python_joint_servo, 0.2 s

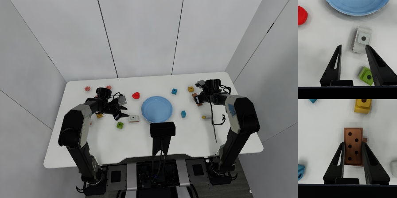R joints 1 105 -58 6 12 -14, 402 -289 51, 59 21 -78, 33 -94 0, 31. L joints -13 104 -64 25 -39 53, 314 155 69, 17 -67 -72, -96 -27 2, 46. Camera -151 44 878, 56 -3 -83, -7 -100 -1
right.servo_j([0.018, 1.836, -1.020, 0.096, 0.205, -0.243])
right.gripper.move(0.031)
left.servo_j([-0.229, 1.817, -1.117, 0.442, -0.678, 0.929])
left.gripper.move(0.046)

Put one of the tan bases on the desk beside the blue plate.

right.servo_j([0.117, 1.843, -1.054, 0.093, 0.132, -0.141])
right.gripper.move(0.018)
left.servo_j([-0.162, 1.778, -1.087, 0.369, -0.632, 0.805])
left.gripper.move(0.047)
